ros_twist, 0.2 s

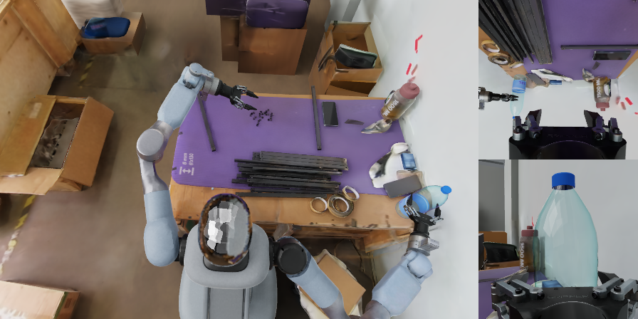R 276 -843 191, 93 -37 0, -37 -93 4, 103. L 637 -89 337, -9 -92 -37, 99 -10 0, 67. Camera -109 -27 1234, 45 0 -89, 4 -100 2

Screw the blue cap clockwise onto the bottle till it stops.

right_twist: {linear: {x: 0.000, y: 0.006, z: -0.002}, angular: {x: 0.00, y: 0.00, z: 0.00}}
right_gripper: {position: 0.103}
left_twist: {linear: {x: 0.000, y: 0.000, z: 0.000}, angular: {x: 0.00, y: 0.00, z: 0.00}}
left_gripper: {position: 0.067}
